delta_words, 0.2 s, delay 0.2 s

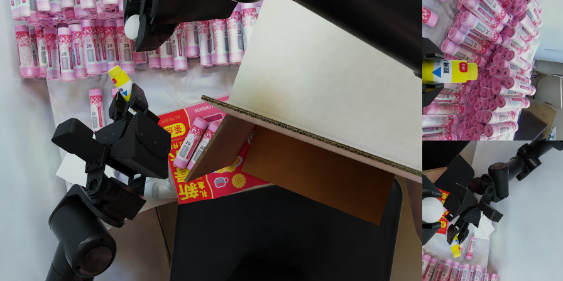R -232 450 104, -56 63 -54, -52 24 82, 28. L -403 731 47, -20 55 81, 93 -16 33, 29. Camera 867, -31 95 -5, 95 31 0

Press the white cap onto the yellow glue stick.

R left 57 up 17 away 3 tipaway 1 ccw 3 tipleft 2 close 16 L right 2 up 88 away 35 tipaway 24 cw 3 tipleft 4 close 17
